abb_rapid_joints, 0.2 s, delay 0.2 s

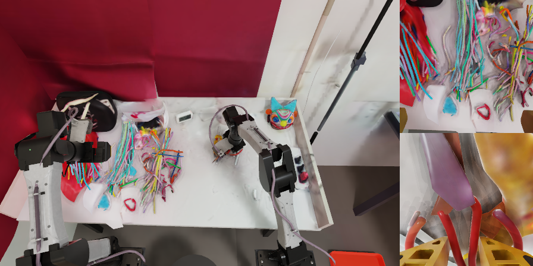R joints 20 135 113 -58 0 -106, 468 -137 26, 16 7 -98, 79 59 17, 23. L joints 13 77 99 -84 7 10, 276 355 309, 49 -1 -87, 1 -100 2, 94. Camera -107 -26 981, 56 3 -83, 2 -100 -2
T_ROB_R: MoveAbsJ [20.2,135.3,112.8,-57.7,-0.1,-106.1], vmax, fine, tool0;
T_ROB_R: g_MoveTo 23.3;
T_ROB_L: MoveAbsJ [13.0,76.8,98.9,-83.6,7.2,10.3], vmax, fine, tool0;
T_ROB_L: g_MoveTo 94.0;

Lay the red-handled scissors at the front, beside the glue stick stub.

T_ROB_R: MoveAbsJ [20.0,137.2,119.2,-62.3,0.0,-105.8], vmax, fine, tool0;
T_ROB_R: g_MoveTo 20.1;
